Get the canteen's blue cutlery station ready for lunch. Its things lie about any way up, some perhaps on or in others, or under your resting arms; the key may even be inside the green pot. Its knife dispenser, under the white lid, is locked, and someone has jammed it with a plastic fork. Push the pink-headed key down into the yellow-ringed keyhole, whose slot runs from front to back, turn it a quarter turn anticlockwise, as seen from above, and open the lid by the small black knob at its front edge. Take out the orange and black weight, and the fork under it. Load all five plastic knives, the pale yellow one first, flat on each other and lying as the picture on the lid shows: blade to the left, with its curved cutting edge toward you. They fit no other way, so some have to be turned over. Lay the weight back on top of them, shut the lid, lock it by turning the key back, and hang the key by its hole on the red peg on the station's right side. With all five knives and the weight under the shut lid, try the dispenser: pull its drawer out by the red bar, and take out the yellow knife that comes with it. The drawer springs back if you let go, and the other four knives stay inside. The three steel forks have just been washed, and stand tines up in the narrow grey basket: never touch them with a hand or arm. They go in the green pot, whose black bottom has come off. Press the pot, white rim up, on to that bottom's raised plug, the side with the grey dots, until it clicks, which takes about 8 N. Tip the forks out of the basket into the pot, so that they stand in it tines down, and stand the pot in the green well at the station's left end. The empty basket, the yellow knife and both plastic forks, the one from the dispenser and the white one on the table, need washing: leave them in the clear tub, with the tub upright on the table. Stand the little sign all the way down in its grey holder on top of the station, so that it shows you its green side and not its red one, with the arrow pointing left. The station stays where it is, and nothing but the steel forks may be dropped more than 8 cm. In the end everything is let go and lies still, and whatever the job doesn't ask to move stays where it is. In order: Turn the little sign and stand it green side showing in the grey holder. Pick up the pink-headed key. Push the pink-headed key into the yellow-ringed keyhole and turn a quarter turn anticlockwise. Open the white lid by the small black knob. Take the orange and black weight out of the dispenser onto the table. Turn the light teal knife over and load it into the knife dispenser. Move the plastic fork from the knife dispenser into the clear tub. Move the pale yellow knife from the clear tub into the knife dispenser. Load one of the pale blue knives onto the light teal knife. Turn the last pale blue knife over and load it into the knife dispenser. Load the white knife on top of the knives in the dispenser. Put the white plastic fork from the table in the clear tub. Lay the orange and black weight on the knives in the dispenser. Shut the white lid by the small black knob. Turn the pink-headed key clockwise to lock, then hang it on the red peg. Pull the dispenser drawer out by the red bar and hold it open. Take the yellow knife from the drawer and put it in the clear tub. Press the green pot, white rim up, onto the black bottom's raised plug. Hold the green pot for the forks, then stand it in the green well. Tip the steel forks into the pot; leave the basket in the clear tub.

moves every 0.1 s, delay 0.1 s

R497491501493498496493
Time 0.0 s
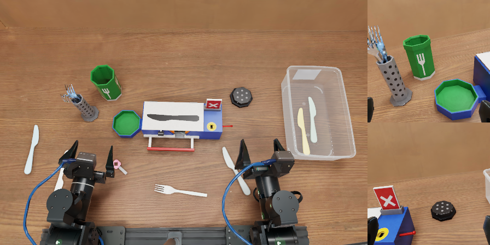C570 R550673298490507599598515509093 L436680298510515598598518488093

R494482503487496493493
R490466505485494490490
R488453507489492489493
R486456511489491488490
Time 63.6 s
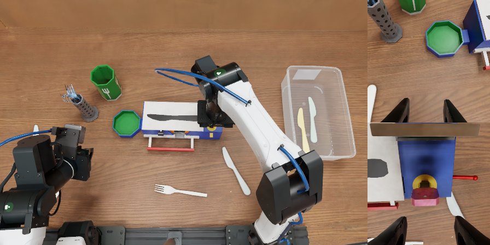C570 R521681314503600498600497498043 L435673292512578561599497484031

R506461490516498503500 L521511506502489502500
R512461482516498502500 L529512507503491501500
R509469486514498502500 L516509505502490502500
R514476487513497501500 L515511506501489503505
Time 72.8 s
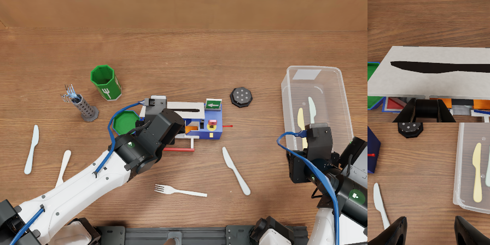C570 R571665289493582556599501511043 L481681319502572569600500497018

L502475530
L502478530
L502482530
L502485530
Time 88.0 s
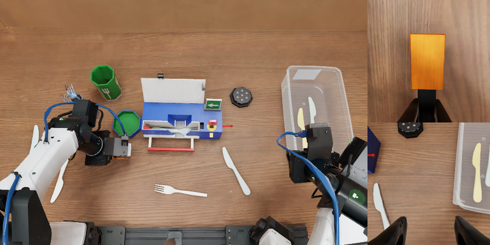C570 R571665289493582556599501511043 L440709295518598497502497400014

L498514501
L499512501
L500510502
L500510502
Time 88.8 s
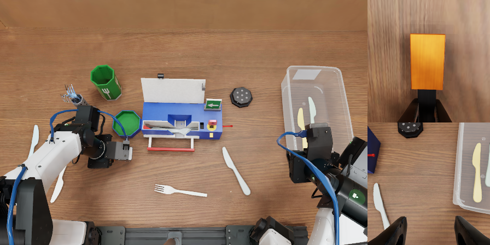C570 R571665289493582556599501511043 L439716294518598498500498400014

L500503502
L500502502
L500502503
L500502503
L500501503
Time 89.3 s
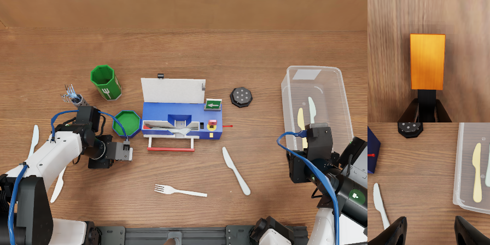C570 R571665289493582556599501511043 L439717294518598498500498400014

L501501501
hold
hold
hold
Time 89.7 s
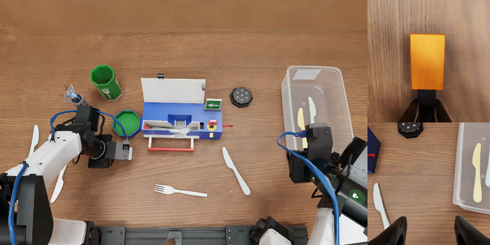C570 R571665289493582556599501511043 L440717295519598498500499400014

hold
hold
L500500500500499500520
L500500500500499500520
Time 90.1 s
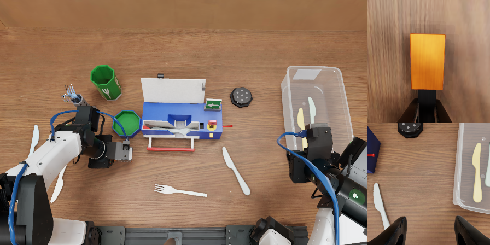C570 R571665289493582556599501511043 L440717295520598498499498400018

L499500500500499500511
hold
hold
hold
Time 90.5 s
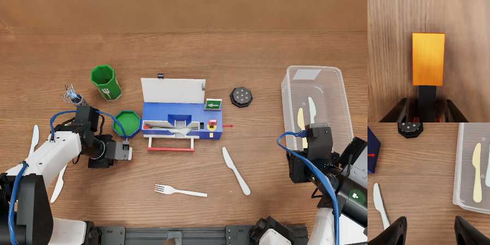C570 R571665289493582556599501511043 L440717295520598498500498400033

R509506510499502500500 L500490500
R518512521499503500500 L499481499
R524518527498504501500 L499472502501498500500
R517518516496504502500 L499472511505498500500
R516518515496504502500 L497472515508494499500
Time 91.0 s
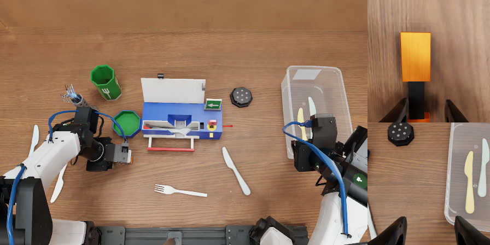C570 R576668297494582557600501510043 L439714291520598493500493400033

R520517520498505500500 L494474511507491498500
R525521525497506501500 L493472508507488498500
R518518516496505501500 L495476509506491498500
R518515517496505501500 L495476509506489498500
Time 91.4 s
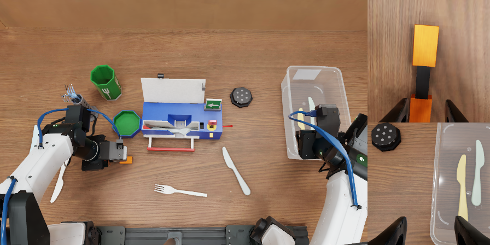C570 R582674305495583556600502506043 L437709292521598498508496400033

R523513522498505500500 L494476508507487497500
R527516528498505500500 L492474508508485497500
R519515518497505500500 L494478507507488498500
R519514518497505500500 L495480504505488497500
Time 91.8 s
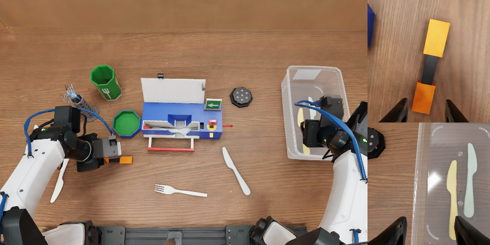C570 R589679313497584554600502503043 L435705293523597506520501402033

R523514522498505500500 L494480502504486497500
R527517528498505500500 L492478502505484496500
R519516518497505500500 L494481503505488497500
R519515518497505500496 L494482502505488497500
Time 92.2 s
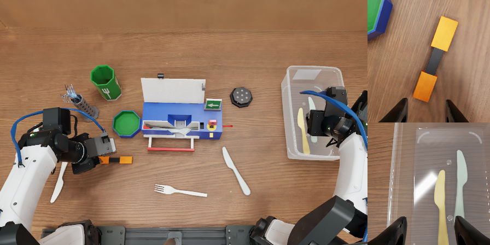C570 R596683321499585553600502499043 L433701292525596511534502406033

R523514522498505500500 L494481500505487497500
R527518528498506500500 L492479499505485497500
R519517518497505500500 L495483499504488497500
R520517518497505500500 L495483499503488497500
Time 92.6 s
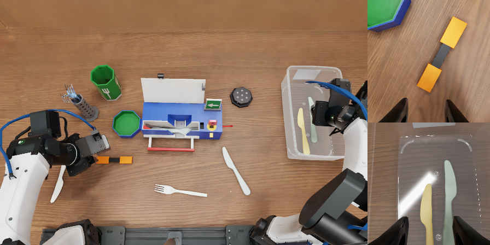C570 R603688329501586552600502495040 L430696292525595518546505411033

R523516522498505500500 L494482499504486496500
R527520528498505500500 L492479500505484496500
R518518517497504500500 L495482501505488497500
R511526508498504500500 L493480500504485497500
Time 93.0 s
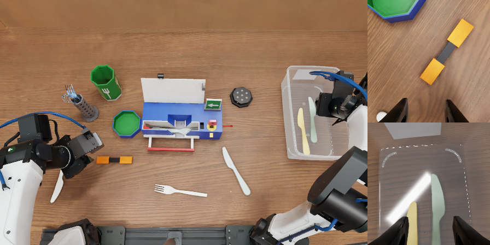C570 R609692338503586551600502492040 L428693291526594524558505419033

R507532503499503500500 L490476499505481496500
R502530499497502501500 L486470499507477495500
R496530490494502503500 L485467500508476495500
R495523489494502503500 L485466501508475495500
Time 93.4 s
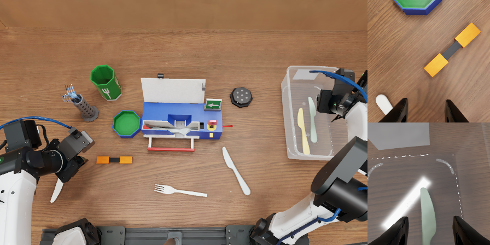C570 R613696342505585553600500491040 L424689289524592531573504432033

R496519490495502503500 L485464502509475495500
R496518490495501502500 L485464502509475495500
R496518490496501502500 L485464502509475495500
R496516491496501502500 L490471502507482496500
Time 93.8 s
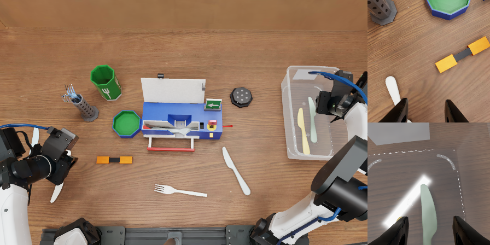C570 R612698341505585552599500490040 L419681288519589542588504453033

R498511495497501502500 L491473502506483496500
R499504498 L490474501506484497500
L489473501507484498500
L493476501506489499500
